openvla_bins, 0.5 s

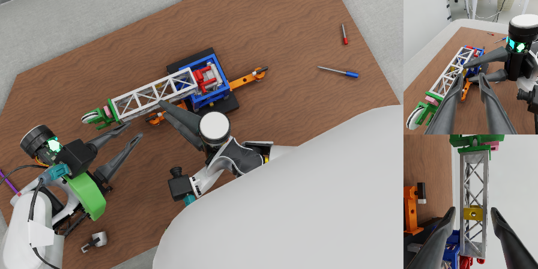R -51 -28 706, -80 -54 28, -9 -35 -93, 40. L -95 0 627, 68 -63 37, 71 70 -11, 19. Camera 817, 0 -17 -99

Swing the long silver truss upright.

112 116 134 128 128 128 255 128 128 128 128 128 128 124
